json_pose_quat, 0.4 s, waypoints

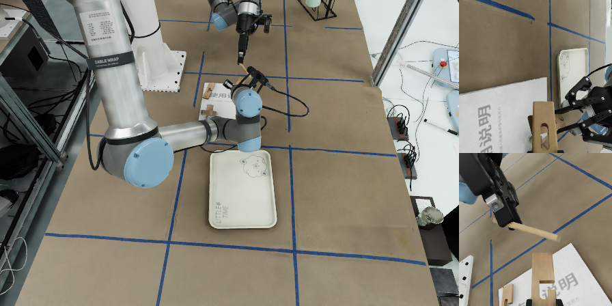R 380 -227 121, -15 79 -60, 80 -26 -54, 28. L 389 -109 167, -10 -80 -59, -3 -59 81, 27. Camera 409 -1138 998, -4 57 -82, 100 6 0
{"right": {"position": [0.380, -0.227, 0.121], "rotation": [0.424, -0.781, -0.436, -0.140], "gripper": 0.028}, "left": {"position": [0.389, -0.109, 0.167], "rotation": [0.452, 0.891, -0.035, -0.040], "gripper": 0.027}}

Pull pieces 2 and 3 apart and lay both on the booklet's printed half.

{"right": {"position": [0.363, -0.210, 0.074], "rotation": [0.284, -0.694, -0.622, -0.228], "gripper": 0.000}, "left": {"position": [0.335, -0.067, 0.139], "rotation": [0.369, 0.826, -0.407, 0.123], "gripper": 0.000}}
